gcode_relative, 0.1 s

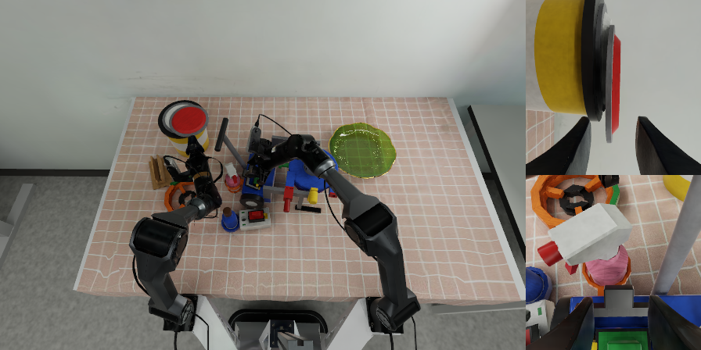R 401 96 155, 9 63 -77, 99 -14 0, 37. L 484 281 181, 95 30 -4, 3 2 100, 31. Camera -42 36 947, 47 2 -88, 1 -100 -2

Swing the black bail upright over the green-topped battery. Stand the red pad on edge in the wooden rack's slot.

T1 G91 G1 X0.6 Y3.9 Z-5.2 A0.0 B0.0 C0.0 S38.2
T2 G91 G1 X6.2 Y1.9 Z0.1 A0.0 B0.0 C0.0 S29.7
